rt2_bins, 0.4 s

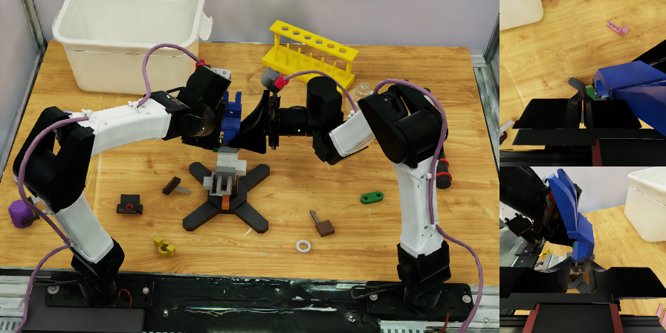R 304 54 145, 3 100 -3, 98 -4 -18, 30. L 300 110 135, 67 -15 -72, -23 -97 -1, 0. Camera -668 0 1199, 64 2 -77, 3 -100 0

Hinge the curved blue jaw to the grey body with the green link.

0 130 128 128 126 130 128 127 128 128 128 127 128 128 255
